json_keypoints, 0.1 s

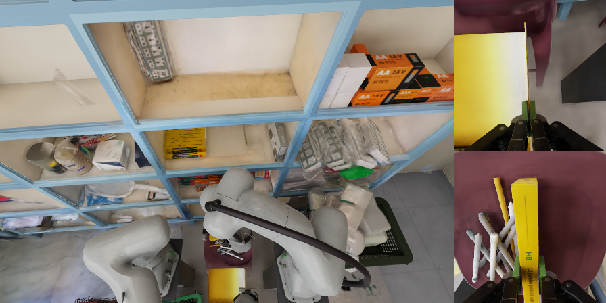R 143 10 -367, -1 -10 -99, 100 6 -1, 22. L -116 -93 -469, 59 3 -81, 4 -100 -1, 3. Camera -128 -15 984, 53 3 -85, 3 -100 -1
{"right": {"points": [143.9, 21.8, -247.7, 122.2, 8.6, -366.8, 164.3, 10.9, -367.3]}, "left": {"points": [-186.7, -96.3, -372.2, -115.2, -104.7, -468.9, -116.0, -81.8, -468.7]}}

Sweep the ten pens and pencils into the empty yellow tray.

{"right": {"points": [127.3, 18.9, -257.5, 117.3, 6.3, -376.8, 137.5, 7.2, -376.9]}, "left": {"points": [-187.0, -96.2, -372.2, -115.5, -103.3, -468.9, -116.2, -82.9, -468.7]}}
